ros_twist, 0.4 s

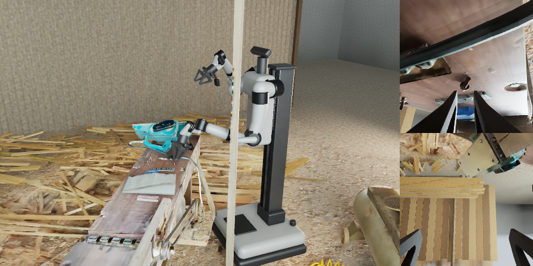R 282 -252 372, 80 0 -60, -1 100 -2, 89. L 524 84 31, 43 29 -86, -59 80 -2, 18. Camera 982 1775 818, -31 -89 -34, -94 33 0

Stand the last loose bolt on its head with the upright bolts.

right_twist: {linear: {x: 0.000, y: 0.000, z: 0.000}, angular: {x: 0.00, y: 0.00, z: 0.00}}
right_gripper: {position: 0.089}
left_twist: {linear: {x: 0.001, y: -0.001, z: 0.000}, angular: {x: 0.00, y: 0.00, z: 0.00}}
left_gripper: {position: 0.019}
